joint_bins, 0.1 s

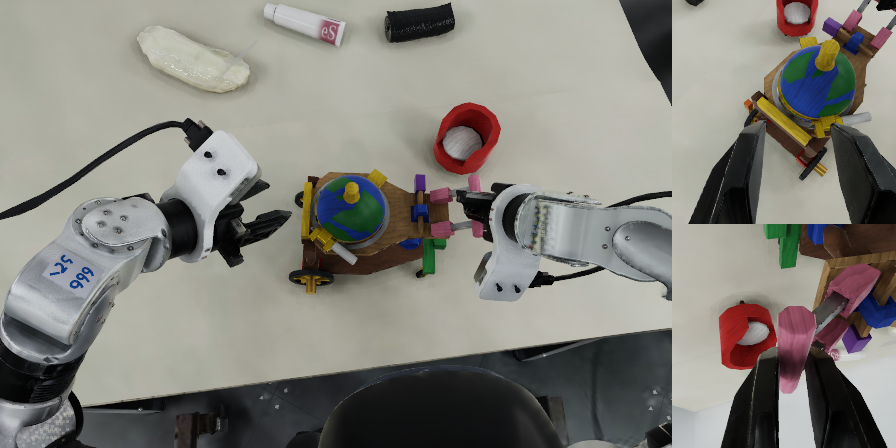R joints -120 -84 104 -24 -17 -18 50, 307 -144 164, 52 11 -85, 15 96 22, 13. L joints -78 76 -23 -12 -74 71 -31, 306 87 236, 42 -69 -59, -85 -52 0, 36. Camera 94 49 686, 37 -5 -93, -13 -99 0

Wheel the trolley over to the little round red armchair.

129 128 129 143 120 111 116 18 128 128 128 128 128 128 128 118
